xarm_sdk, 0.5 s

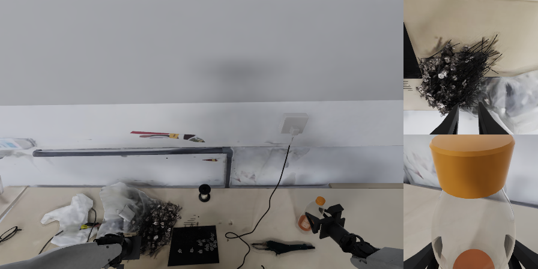R 571 -397 135, 89 26 -36, 28 -96 0, 63. L 424 319 152, 35 3 -94, -6 100 1, 20. Base. Camera 157 61 926, 75 1 -66, 1 -100 -1
right.set_servo_cartesian([571.0, -396.7, 134.9, -179.5, -68.6, 15.9])
right.set_gripper_position(598)
left.set_servo_cartesian([424.2, 318.6, 152.2, 179.3, 20.8, -176.8])
left.set_gripper_position(187)
base.move(0.0, 0.0, 0.0)

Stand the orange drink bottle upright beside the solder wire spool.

right.set_servo_cartesian([573.1, -401.6, 176.2, -179.9, -69.4, 16.1])
right.set_gripper_position(504)
left.set_servo_cartesian([424.2, 318.7, 152.1, 179.3, 20.6, -176.8])
